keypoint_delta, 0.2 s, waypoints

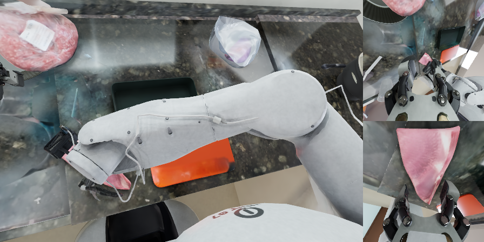R 3 702 102, 0 100 1, 54 -1 84, 86. L -190 527 236, 47 84 27, 83 -53 17, 37. Camera 710, 29 90 33, 95 -30 0

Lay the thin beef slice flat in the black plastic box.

R500498501507499511494499490 L500500500496503499504498500
